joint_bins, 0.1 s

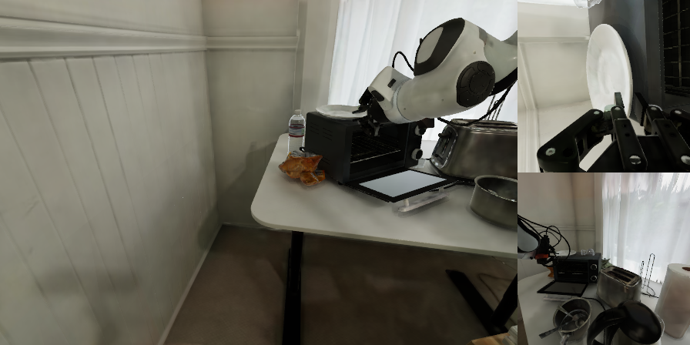R joints 37 9 -8 -135 -136 141 65, 588 252 231, 93 3 -37, -37 -2 -93, 19. Camera -93 667 416, 88 -15 -45, -17 -98 -1

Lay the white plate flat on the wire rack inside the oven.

128 129 128 129 128 128 128 55
